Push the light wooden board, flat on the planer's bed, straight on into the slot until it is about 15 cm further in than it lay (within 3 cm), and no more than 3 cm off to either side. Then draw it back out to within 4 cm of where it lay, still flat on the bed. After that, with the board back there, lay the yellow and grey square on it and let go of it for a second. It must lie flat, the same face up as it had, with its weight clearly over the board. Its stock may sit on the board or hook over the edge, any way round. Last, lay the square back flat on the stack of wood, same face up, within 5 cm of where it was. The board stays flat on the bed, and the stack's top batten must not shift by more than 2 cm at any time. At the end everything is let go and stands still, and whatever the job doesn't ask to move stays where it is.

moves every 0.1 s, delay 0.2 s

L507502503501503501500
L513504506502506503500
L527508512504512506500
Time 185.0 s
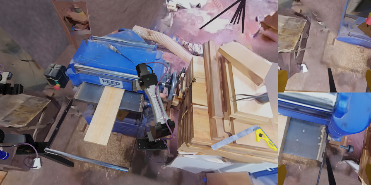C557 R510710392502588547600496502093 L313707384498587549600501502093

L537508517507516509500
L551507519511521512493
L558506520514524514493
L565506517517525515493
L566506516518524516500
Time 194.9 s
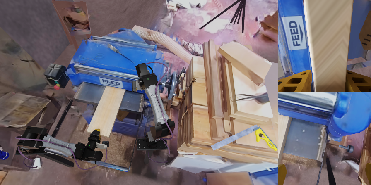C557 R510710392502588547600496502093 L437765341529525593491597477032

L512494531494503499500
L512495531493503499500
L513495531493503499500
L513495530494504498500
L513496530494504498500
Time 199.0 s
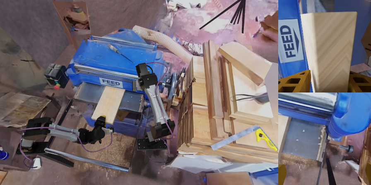C557 R510710392502588547600496502093 L443765363530531590490595471034

L495502483
L493502479
L491502473
L490502468
L490502464
L491502462
L492501460
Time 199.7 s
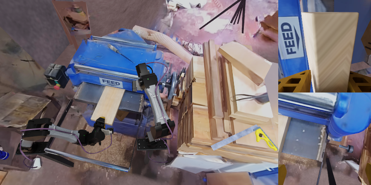C557 R510710392502588547600496502093 L442765360527529592492596472034

L493501459498504500500
L494501458497505500504
L495501456496505500500
L496501456496506501500
L497501455496506501500
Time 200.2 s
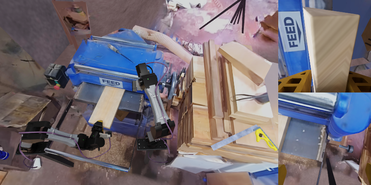C557 R510710392502588547600496502093 L438765353525526593493597475033

L499500455496507501500
L499500455495507501500
L500500454495507501500
L500500455495507501500
L501500455495507501500
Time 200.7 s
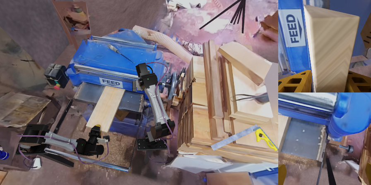C557 R510710392502588547600496502093 L436765345524525594493597476032

L501501457495506501500
L501501458495505501500
L501502460496505501500
L500503462496504501500
L500503466496504500500
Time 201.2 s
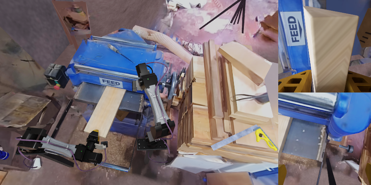C557 R510710392502588547600496502093 L434764336526527593493596474033

L501502469496504500500
L501502474496504500500
L502502477497504500500
L503502480497504500500
L504502480496504500500
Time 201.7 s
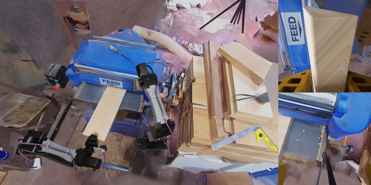C557 R510710392502588547600496502093 L433764332526527593492596474033

L505502480496504500500
L504502480496504500500
L504502482497504500500
L504503485497503500500
L504503489497503500500
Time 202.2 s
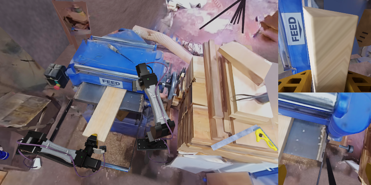C557 R510710392502588547600496502093 L433764330527527592492596474033

L504503491497502501500
L503502493498502501500
L502502495
L501503496
L501503498
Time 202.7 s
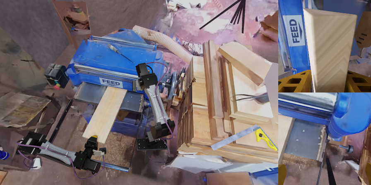C557 R510710392502588547600496502093 L434764328529527592492596474033

L501503499
L501503499
L501502500
L501502500
L500502500
L500502500
L500502500
L500502500
L500502500
L500502500
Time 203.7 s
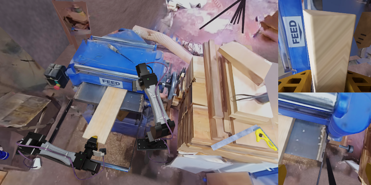C557 R510710392502588547600496502093 L434764328529528592492596474033

hold
R505494500501502500500 L500500504499500500535
R511489501503504500500 L501498508499500500535
R522476501506507500491 L498488512499498501521
R532465500508510500491 L492480522499495503500
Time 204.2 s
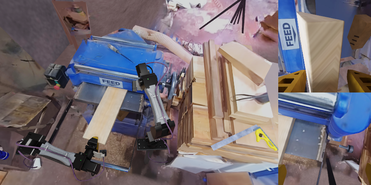C557 R512709392503588548600496500091 L437768322534538586490592463067

R544452496511514500486 L489475517497495503500
R551447491511516499491 L488473511495495504500
R561452487510518497488 L484471504495495505500
R566460485508519497492 L479470501497494506500
R571478481503519497492 L475465503502493507500
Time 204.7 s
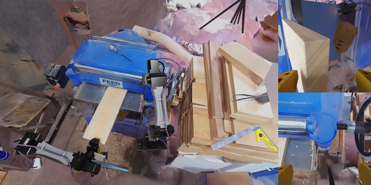C557 R532688392516576562597500475071 L439766317535554576489583446067

R572488480502518498500 L473459504505493507500
R570495475501516498495 L464456511508495507500
R566494472502514498500 L455453520510495505500
R562492467504513498495 L442452535512495503500
R559490464505512497500 L432455546513495502500
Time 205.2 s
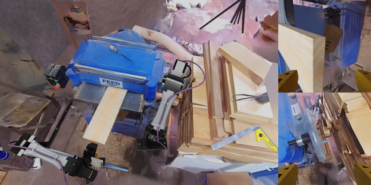C557 R566684380540574553581498442062 L434756307536564568487576436067

R556487459506511496494 L425460550514496503500
R553486457507511494500 L427462547514497502500
R548484452507511493495 L432466543514497501500
R543484448506511492500 L435469542514497502500
R537484443505510492495 L443474540515496503500
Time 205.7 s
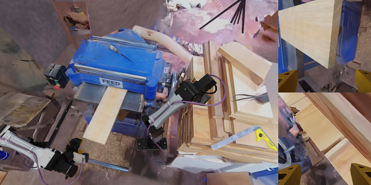C557 R589683355556572541559500419054 L412743312542565563488573433067

R533484440505510491500 L448478540515495504500
R530487441504509492495 L457484538516494504500
R529490443504508492500 L462488537517494505500
R536495453503504494500 L470491536517493505500
R543500460502501495500 L475493535517493505500
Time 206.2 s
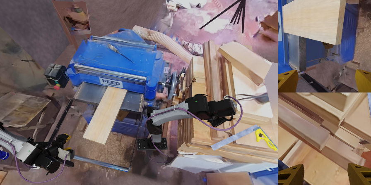C557 R603681325568568527536501407048 L401737313545566560487571431067

R549503473500497495500 L478493535517492504500
R551506481500495496500 L479493535517492504500
R545504487500495495500 L480493535517492504500
R540500489500496495500 L481493535518493504500
R528497492500496495500 L484491532517494503500
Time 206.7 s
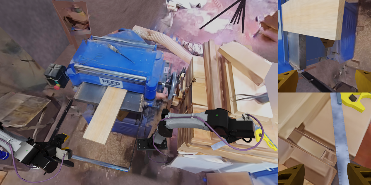C557 R620687314567570526534502406048 L399738314543567561486572432067

R522495494500497495500 L489488528516495501500
R512495498500497496500 L494485522514496499500
R507495500501497496500 L497487516512498498500
R505494500501497496500 L500489511510499498500
R504495501501497496500 L501492508507499498500
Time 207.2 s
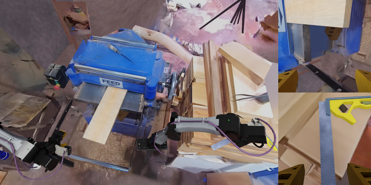C557 R626688311567569525535501406048 L395737320538563568486576437067

R504495501501497497500 L502494505505499498500
R504495501501497497500 L502496503503500499500
R504495501501498497500 L502498500
R503498501
R502499501
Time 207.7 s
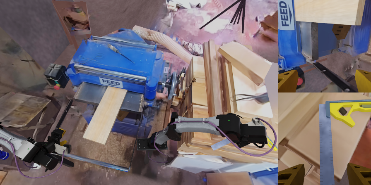C557 R626687311569568527536500407048 L395735322538557572488581442067

L501501499
L501501499
L501501498
L501501499
L501501499
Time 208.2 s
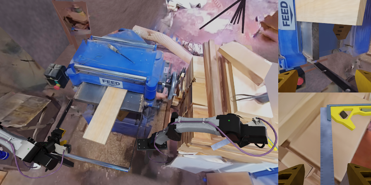C557 R627686312569567527537500407048 L395735322538557572488581443067

L501501499
R500502499
hold
hold
L501501499
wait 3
R506506502
R513511505
R522517509500499500500
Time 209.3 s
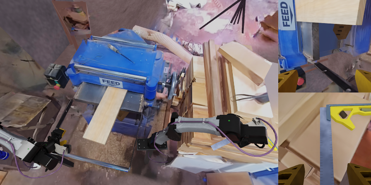C557 R628688311568567528537501407048 L395735322538557572487581443067

R528518512
R525517512
R520516508499501497500
R513510502498503496500
R507501501497503495500
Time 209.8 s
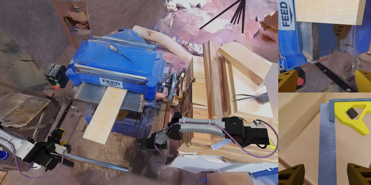C557 R636699315566569531540504408047 L395735322538558572487581442067

R501499502498503497500
R498498503498503499500
R497498503499503501500
R495498503499503502500
R495498503499503502500
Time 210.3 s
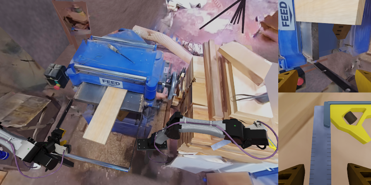C557 R638700314569566530540500408047 L395735322538558572487581442067

R495498503499503502500
R494498503
R494498502
R494498502
R494498502
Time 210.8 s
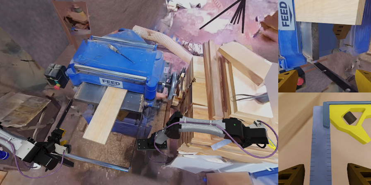C557 R638700314569567528538500407047 L395735322538558572487581442067

R495498501
R496498501
R497498501
R499499500
hold
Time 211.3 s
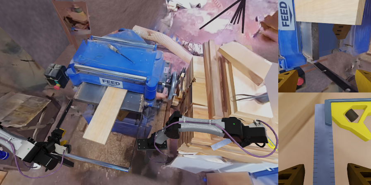C557 R637700315568567528537501407047 L395735322538558572487581442067

hold
hold
hold
R501499500500499499460
R501498500500499499460
R501499500500499499473
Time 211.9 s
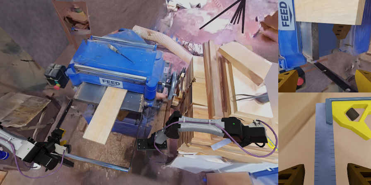C557 R637700315568568528537501407027 L395735322538558572487581442067

R501499499499500499476
R501499499500500499476
R501499499500500499476
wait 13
R499491499500502499490
R496484498500504499490
R492467496500507497490
R489451493501511495490
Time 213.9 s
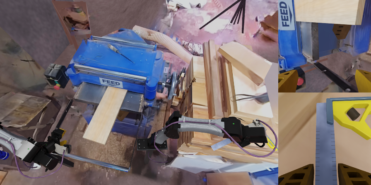C557 R636699315568568528536501407025 L395735322538558572487581442067

R486437494502512490490
R484437496503511488490
R474445503505507489490
R465447509506504488490
R460448522506500487490
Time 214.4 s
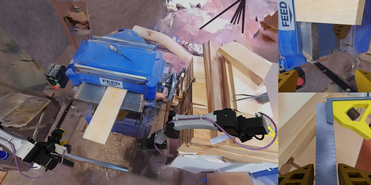C557 R629677316578558522528500404025 L395735322538558572487581442067

R455442535505496484490
R459449557504491484490
R466461574503488487490
R471476580503487491490
R478484573502491493490
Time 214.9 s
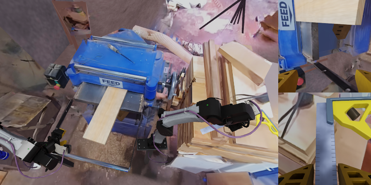C557 R613665332581550532536501407025 L395735322538558572487581442067

R480487563501495493490
R477484560501497492490
R469479555502498490490
R464475551504498489490
R458477545505499490490
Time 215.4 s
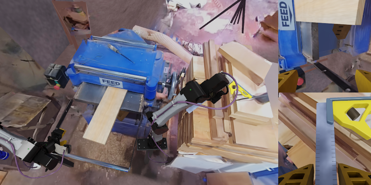C557 R596667367568554551559501419025 L395735322538558572487581442067

R456480541506499491490
R453488537506500493490
R453494534505500494490
R451499529505501495490
R451501526506501496490
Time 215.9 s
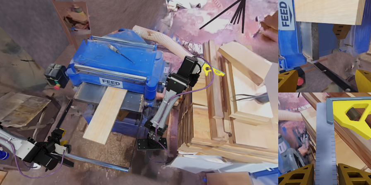C557 R568669390556554563576498435025 L395735322538558572487581442067

R449505520506501497490
R448506517507501498490
R445506511507501498490
R444507507507500499490
R443509499507500499490
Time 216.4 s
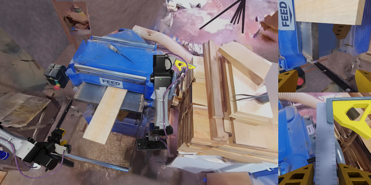C557 R533680400540559571589496454025 L395735322538558572487581442067

R444513494505500499490
R445515487504500499490
R447516482503500498490
R449520477501500497490
R448524475500499495490
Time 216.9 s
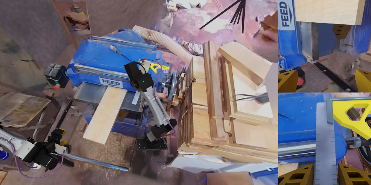C557 R504687396523561576596501470025 L395735322538558572487581442067

R450528471500498494490
R453529467501498493490
R457531468502498493490
R460533471503498493490
R462538479505498493490
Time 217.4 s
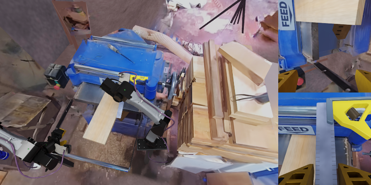C557 R476700379507567573599503488025 L395735322538558572487581442067

R461541485506498493490
R458543492507498495490
R454544496508498497490
R453545496508497498490
R452545494507496499490
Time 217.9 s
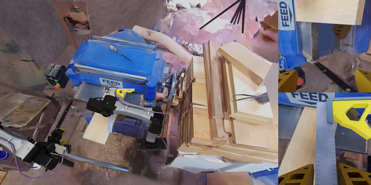C557 R457722367502571570600498499025 L395735322538558572487581442067

R452545491507496499490
R452546489506496499490
R462548490506497499490
R472549493506498498490
R486546500507500498490
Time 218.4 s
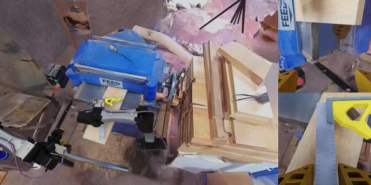C557 R440740361495572570600499508025 L395735322538558572487581442067

R493542505507502498490
R497533507507502498490
R498527507507502498490
R500520507508502497490
R501516508508502496490
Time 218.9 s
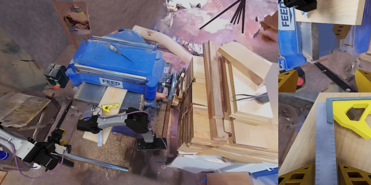C557 R437757359493572569600501509025 L395735322538558572487581442067

R502512508508502496490
R502511508507502496490
R502510507506502495490
R502510506505502495490
R502510506505502495490
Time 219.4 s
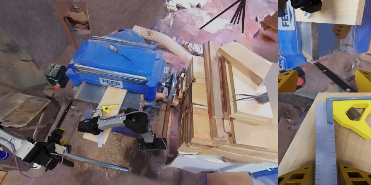C557 R436758359492571570600501510025 L395735322538558572487581442067

R502510506505502495490
R502508506505502496490
R503506504503501496490
R503506504503501496490
R503506504502501496490
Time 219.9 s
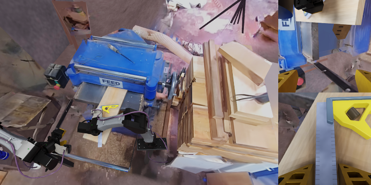C557 R436759360493569572600500509025 L395735322538558572487581442067

R503506504502501496490
R503506504502501496490
R503506504502501496490
R503506504502501496490
R503506504502501496490
R503506504502501496490
R503506504502501496490
R502506502502501496490
R501506500502501496490
R501506500502501496522
R501506501502501497522
R501505501502502497519
R505504501501502496500
R506504501500502496500
R506504501500501496500
R505499500499501496500
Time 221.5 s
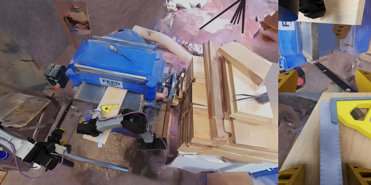C557 R435759360493567574600500509045 L395735322538558572487581442067

R505494500499501496500
R505487500499501497500
R505480500
R505478500
R504478500
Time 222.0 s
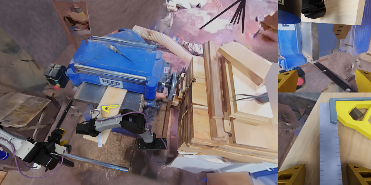C557 R435759360496567574600498508045 L395735322538558572487581442067

R505482500
R505484500
R504486500
R504486500
R503487500
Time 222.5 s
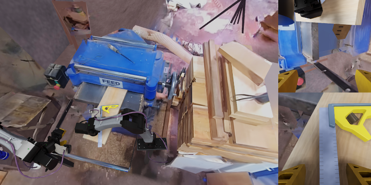C557 R435757360497567574600496508045 L395735322538558572487581442067

R502488500
R501489500
R499493500
R499498500
hold
